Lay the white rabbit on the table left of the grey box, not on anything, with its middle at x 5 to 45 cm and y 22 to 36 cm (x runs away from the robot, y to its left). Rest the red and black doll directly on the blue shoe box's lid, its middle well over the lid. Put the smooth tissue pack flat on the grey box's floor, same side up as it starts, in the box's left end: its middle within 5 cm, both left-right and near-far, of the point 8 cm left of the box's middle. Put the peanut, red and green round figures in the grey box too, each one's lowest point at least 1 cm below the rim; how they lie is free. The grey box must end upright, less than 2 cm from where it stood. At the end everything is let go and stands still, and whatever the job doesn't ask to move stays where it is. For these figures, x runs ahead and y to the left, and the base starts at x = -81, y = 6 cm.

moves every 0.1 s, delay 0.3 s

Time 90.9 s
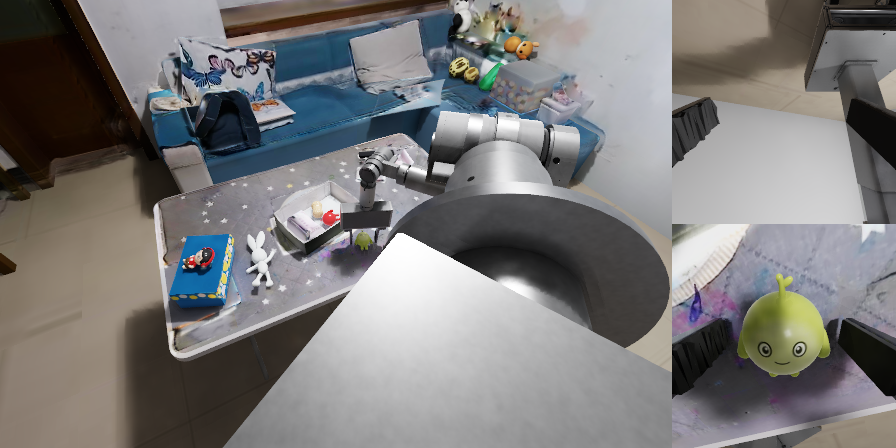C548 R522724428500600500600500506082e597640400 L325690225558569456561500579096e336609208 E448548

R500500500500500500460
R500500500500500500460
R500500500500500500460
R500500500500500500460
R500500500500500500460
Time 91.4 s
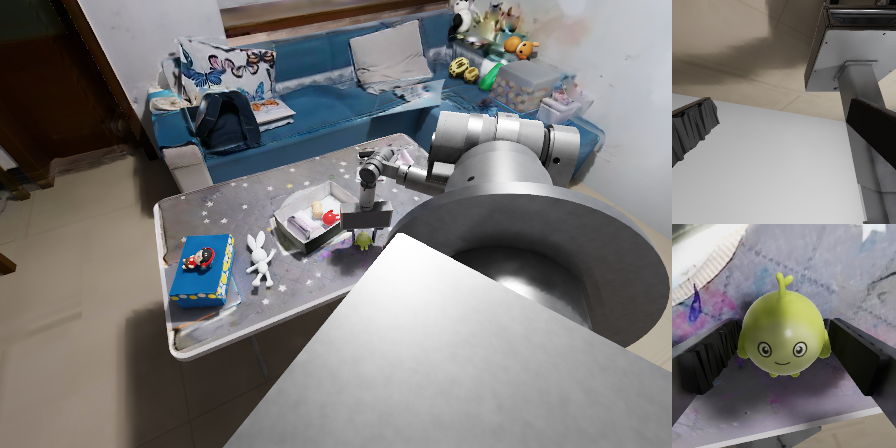C548 R522724428500600500600500506065e597640400 L325690225558569456561500579096e336609208 E448548

R500493500
R500486500
R500475501
R500467501
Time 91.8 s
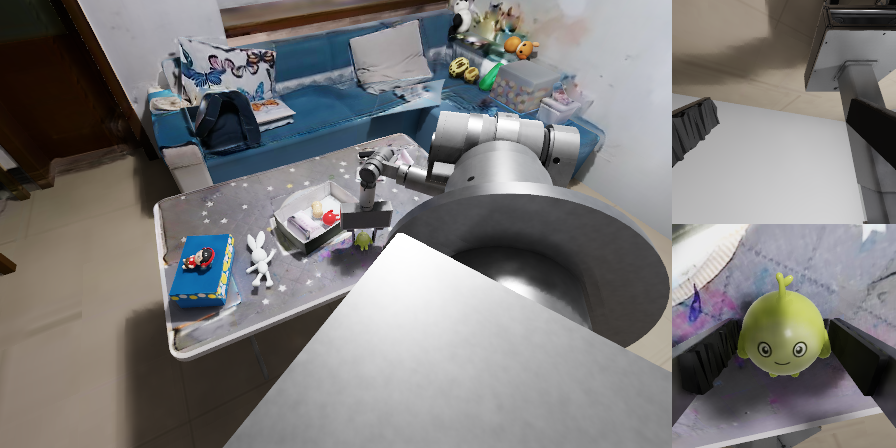C548 R522723428500600500600500506065e597640401 L325690225558569456561500579096e336609208 E448548

R500463501
R500461501
R500467502
R500474502
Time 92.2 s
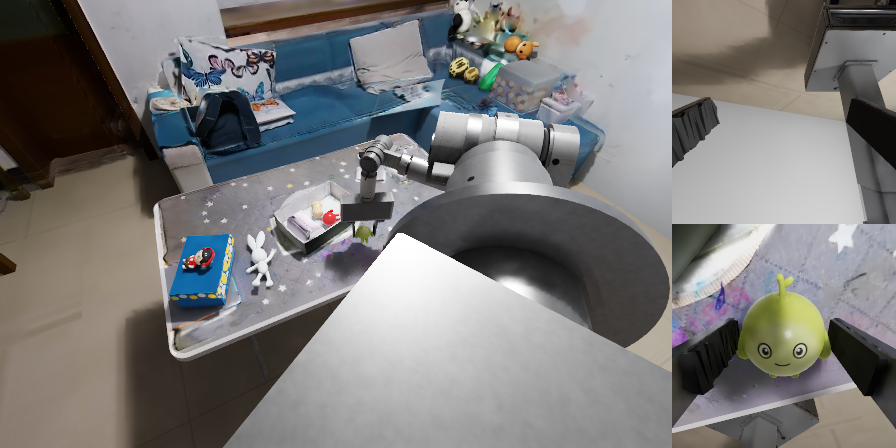C548 R522712428500600499600500506064e599636404 L325690225558569456561500579096e336609208 E448548

R500487501
R500497501
hold
hold
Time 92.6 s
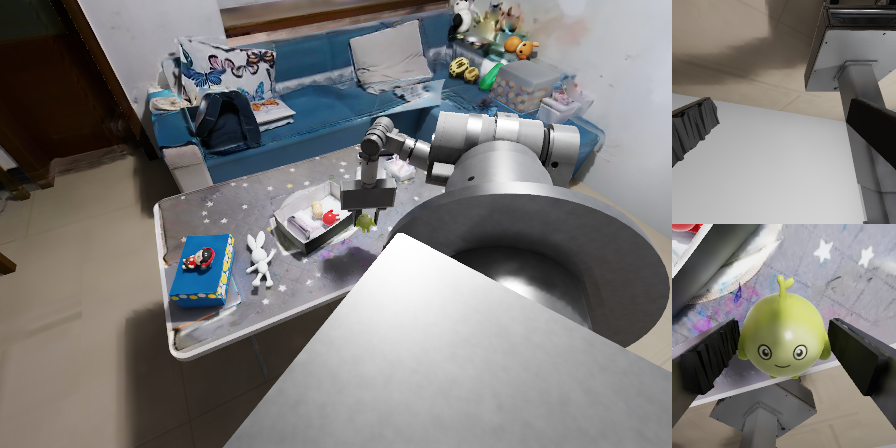C548 R522700428500600500600500507064e599632408 L325690225558569456561500579096e336609208 E448548

R498500506501503500490e497502500
R491502521503510501490e488508500
R482504539504518502490e476515500
R476506552504525503490e464519501
R473506558503530503490e454520502
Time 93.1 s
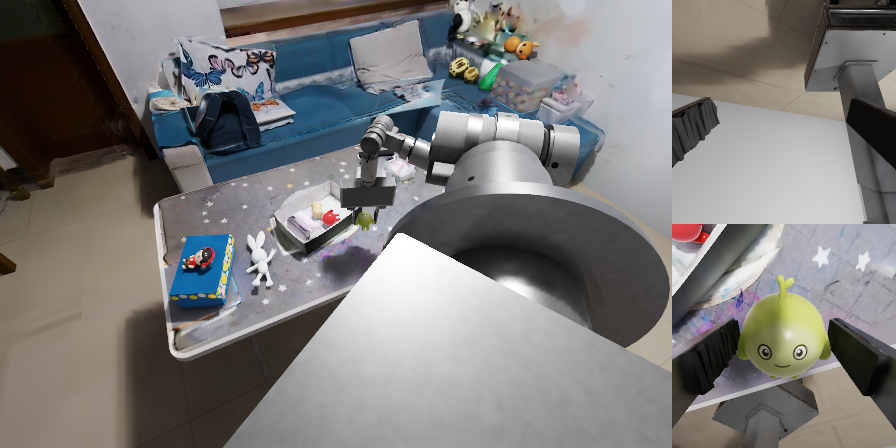C548 R521699431500600501600500502064e597633408 L325690225558569456561500579096e336609208 E448548

R471506555501532503490e445518503
R470506548499532503490e441514504
R470505538497529502490e440507506
R470504528496525501490e443501507
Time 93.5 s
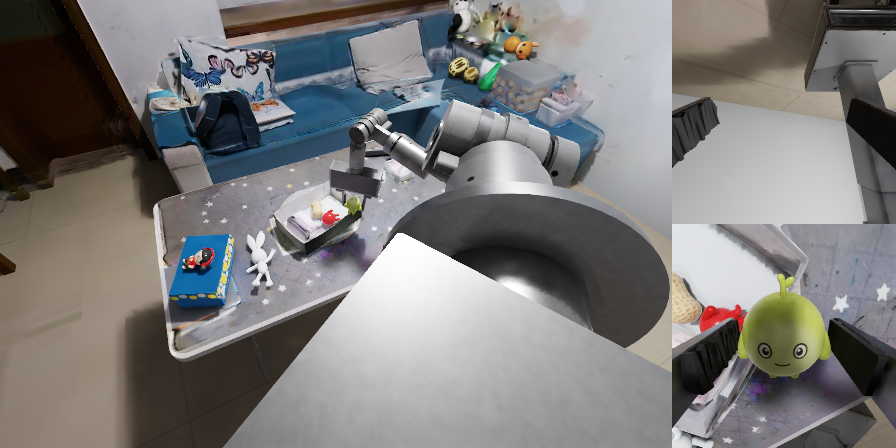C548 R512702453499600507593504463064e582640409 L325690225558569456561500579096e336609208 E448548

R472502518496520500490e450497506
R477500510496515500490e461495505
R485499505497508500490e477496503
R493499501e491498501
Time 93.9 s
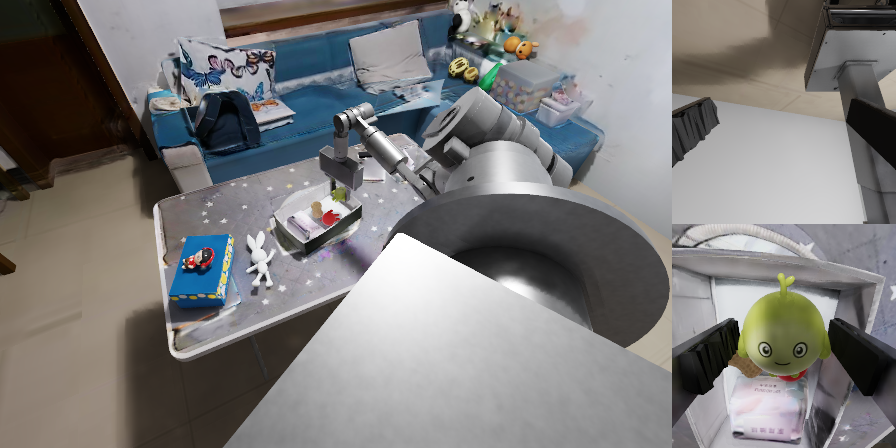C548 R501705469500600503570502429064e559643411 L325690225558569456561499579096e336609208 E448548

hold
hold
hold
hold
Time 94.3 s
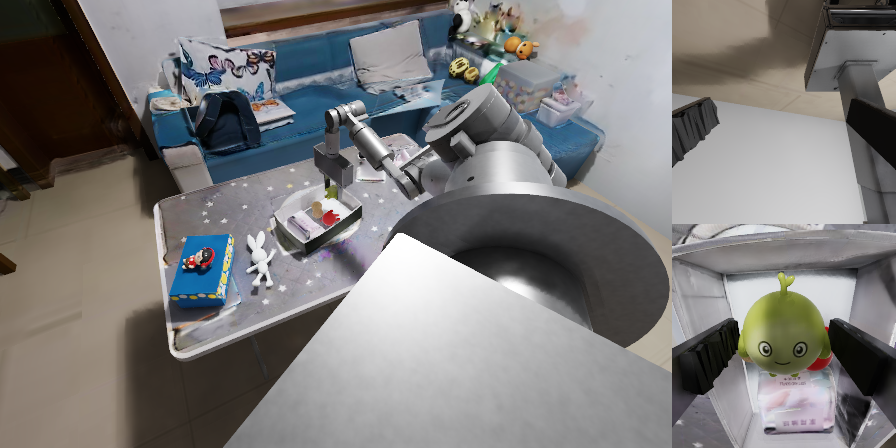C548 R496704470501600500562500422064e549641412 L325690225558569456561500579096e336609208 E448548

R500506500
R500512500
R500513500
R500513500
R500513500
R501513499
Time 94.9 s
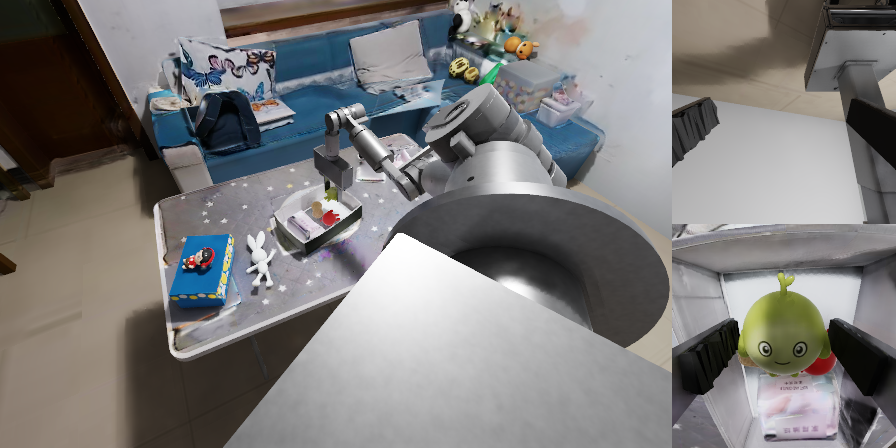C548 R496708471500600500562500422064e549642411 L325690225558569456561500579096e336609208 E448548

R501513499
R500513500
R500513500
R500513499
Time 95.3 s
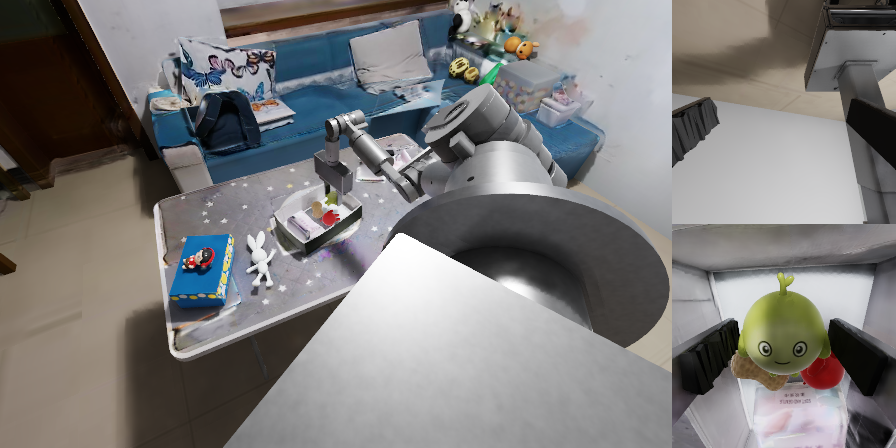C548 R496713471500600500562500422064e549643411 L325690225558569456561499579096e336609208 E448548

R500513499
R500513500
R500510500
R500506500
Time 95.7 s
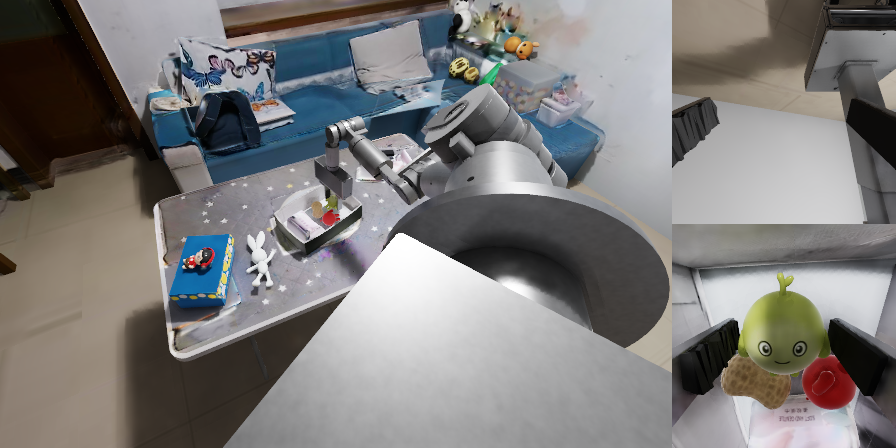C548 R496719471500600500562500422064e548643410 L325690225558569456561499579096e336609208 E447548

R500503500501500500514
R500501500501500500514
R501501499500500500509
R500500500
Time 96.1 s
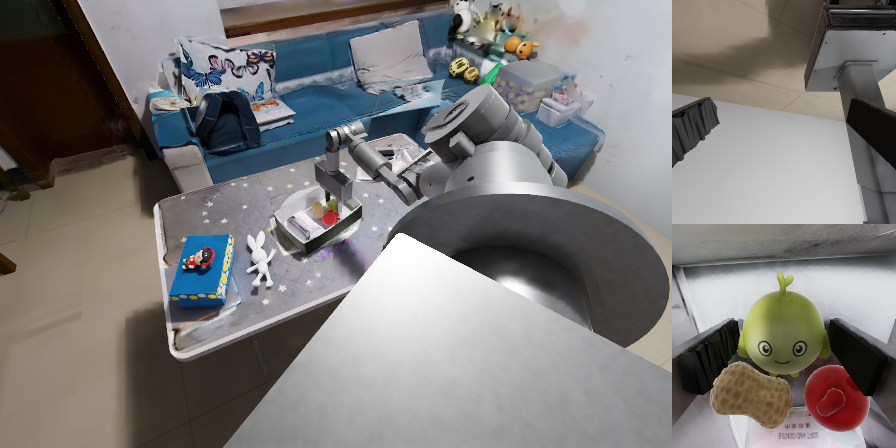C548 R496722471500600500562500422066e548644409 L325690225558569456561499579096e336609208 E447548

hold
hold
R500493500
R500487500
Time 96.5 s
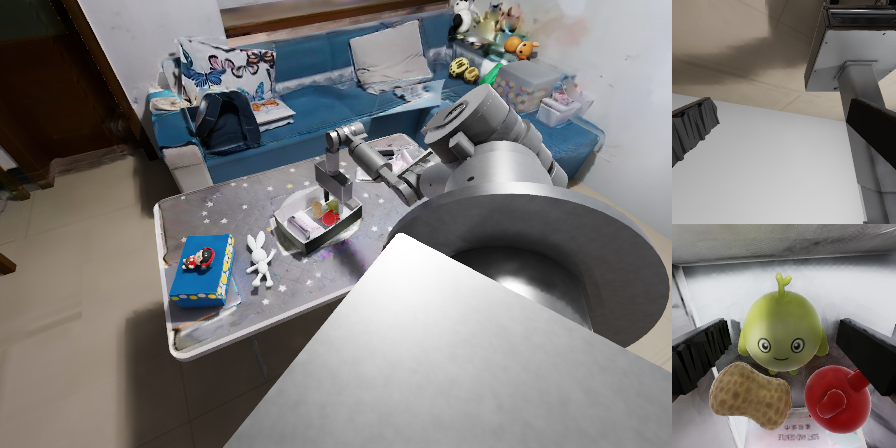C548 R496722470500600500562500421079e548644409 L325690225558569456561499579096e336609208 E447548

R500476500
R501466500
R500459502500501500518
R500455502500501500518
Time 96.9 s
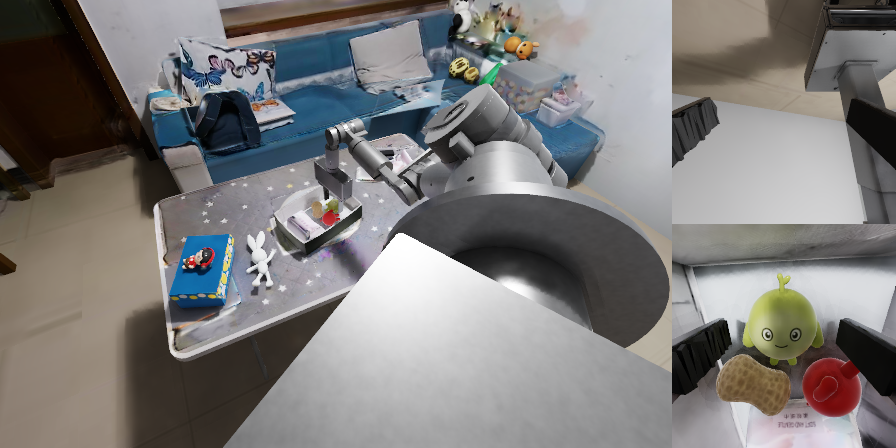C548 R496718470500600500562500422078e548643410 L325690225558569456561499579096e336609208 E447548

R500456502500500501505
R500459501
R499467501
R499474502
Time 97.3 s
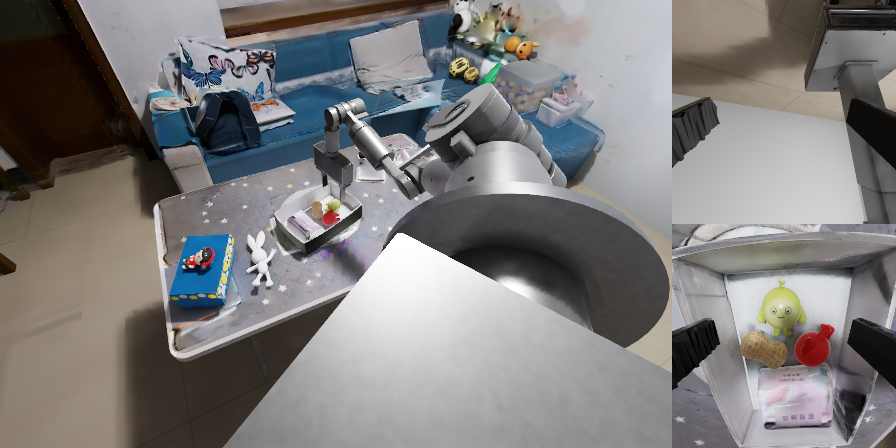C548 R496700470501600500562499422096e549641413 L325690225558569456561499579096e336609208 E447548

R500487501
R500497501
hold
hold
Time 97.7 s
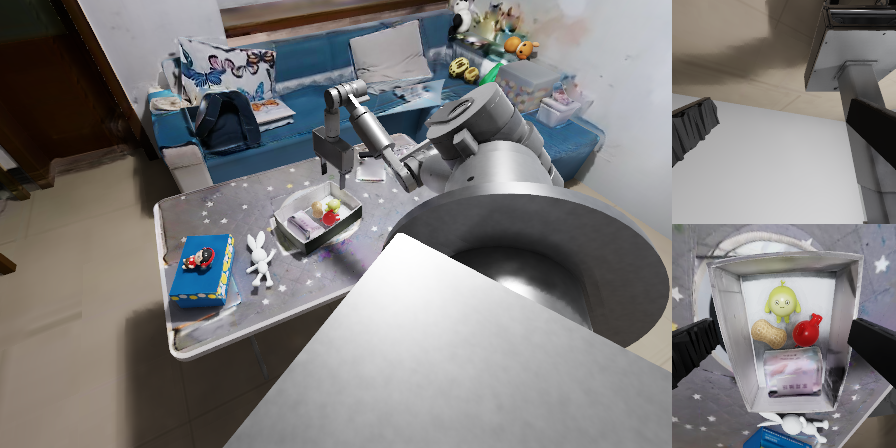C548 R496688470500600500562500422096e549638415 L325690225558569456561499579096e336609208 E447548

hold
hold
hold
hold
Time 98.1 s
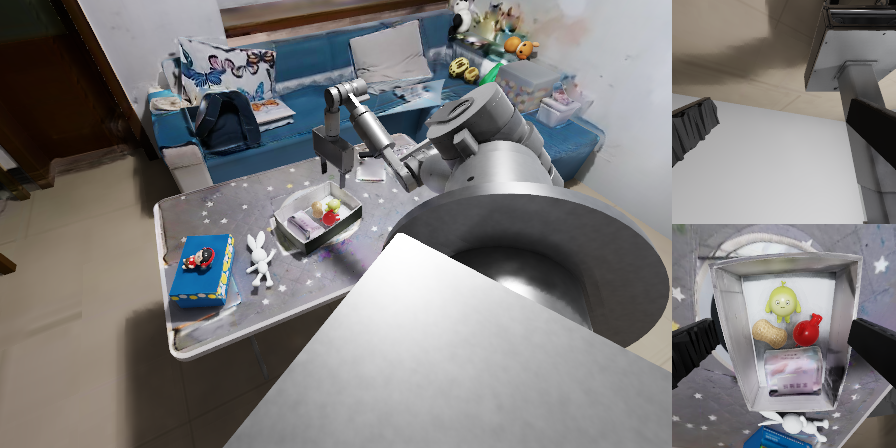C548 R496688470500600500562500422096e549638416 L325690225558569456561499579096e336609208 E447548

hold
hold
hold
hold
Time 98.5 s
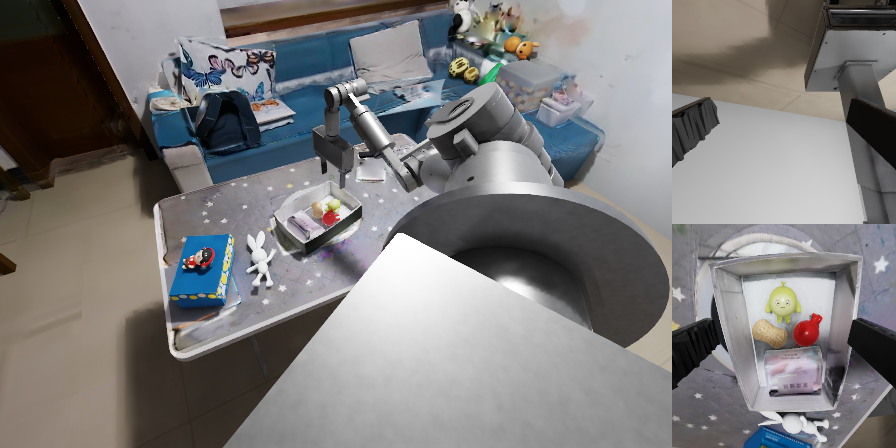C548 R496687470500600500562500422096e549637416 L325690225558569456561499579096e336609208 E447548

hold
hold
hold
hold
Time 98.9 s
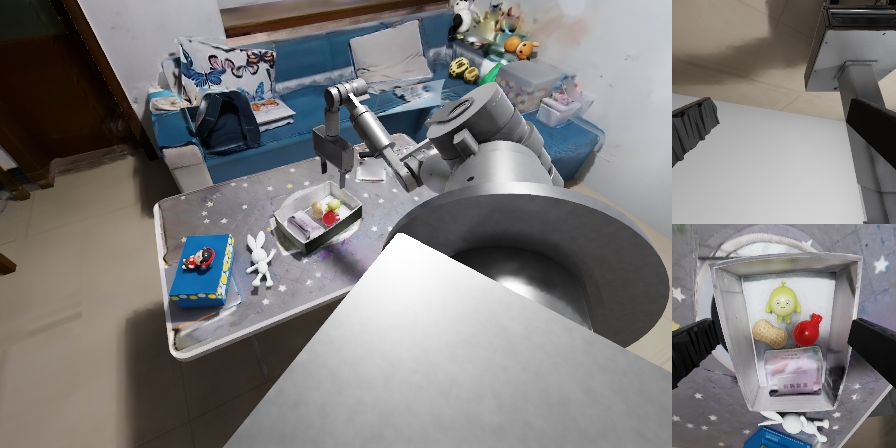C548 R496687470500600500562500422096e549637416 L325690225558569456561499579096e336609208 E447548

done
